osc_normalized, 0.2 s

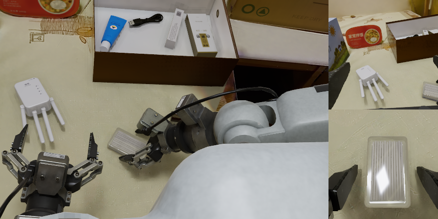R 363 69 17, 29 49 -82, 86 -52 0, 77. L 305 217 210, 96 -13 -25, -14 -99 -2, 100. Camera -24 208 829, 49 -24 -84, -12 -97 20

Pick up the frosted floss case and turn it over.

[0.004, -0.002, 0.003, 0.003, 0.003, -0.005, 0.22, 0.000, 0.000, 0.000, 0.000, 0.000, 0.000, -1.00]
